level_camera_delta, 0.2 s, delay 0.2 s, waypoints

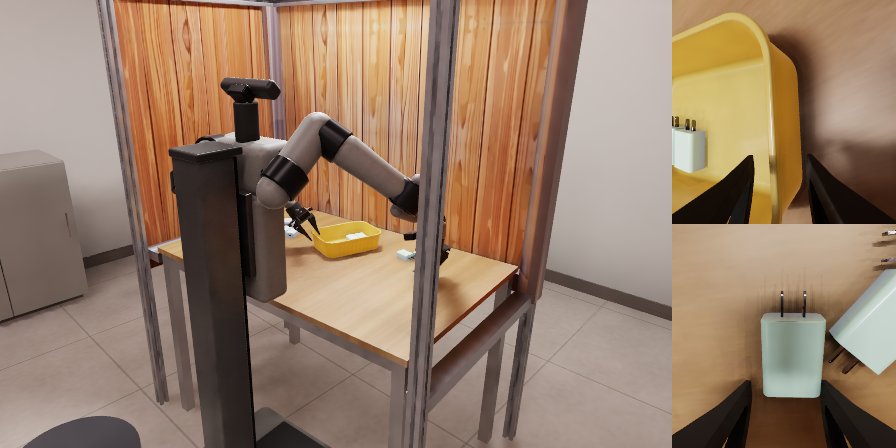R 295 690 1443, -10 99 10, 75 1 67, 43. L -80 655 1674, 60 78 -17, -78 51 -38, 33. Camera 719, 0 34 94, 100 0 0

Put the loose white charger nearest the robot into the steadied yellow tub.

R500508502502500498497 L506502498500502499499
